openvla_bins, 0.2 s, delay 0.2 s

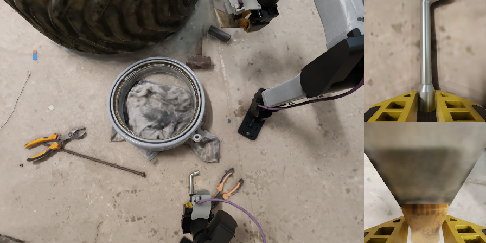R 186 -295 583, -26 17 95, -31 -95 9, 32. L 34 281 662, -18 -27 95, 98 2 19, 16. Camera 723, 0 -20 -98

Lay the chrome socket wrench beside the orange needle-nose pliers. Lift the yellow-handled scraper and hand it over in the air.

128 128 128 128 127 128 0 129 128 128 128 127 128 0
